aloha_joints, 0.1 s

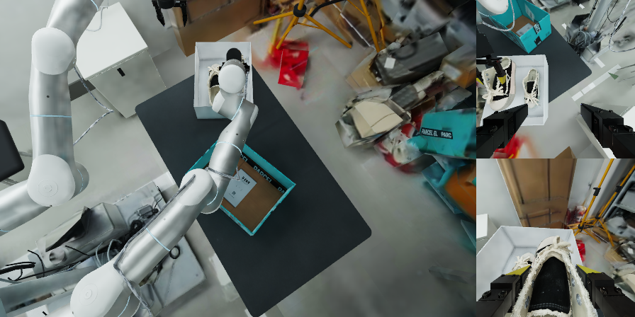R joints -110 -17 -2 26 -56 54 61, 989 445 211, 35 57 -74, 87 -49 4, 69. L joints 115 62 16 28 48 -20 64, 814 658 375, -15 -24 -96, -86 51 0, 84. Camera 615 -214 1309, 14 22 -96, 86 -50 0
[2.003, 1.074, 0.282, 0.492, 0.840, -0.348, 1.117, 0.99, -1.926, -0.305, -0.027, 0.448, -0.979, 0.944, 1.058, 0.82]

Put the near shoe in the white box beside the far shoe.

[2.003, 1.074, 0.282, 0.492, 0.840, -0.348, 1.117, 0.99, -1.954, -0.314, -0.019, 0.439, -0.959, 0.956, 1.048, 0.33]
